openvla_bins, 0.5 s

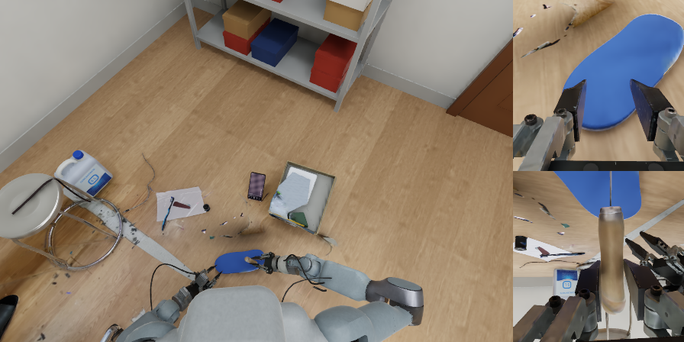R -22 418 1280, -81 11 57, -18 88 -43, 21. L -185 476 1337, 61 -35 71, 73 61 -33, 38. Camera 1481, -2 -45 -89

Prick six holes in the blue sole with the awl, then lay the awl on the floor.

179 129 147 120 170 104 0 110 133 95 128 127 129 254
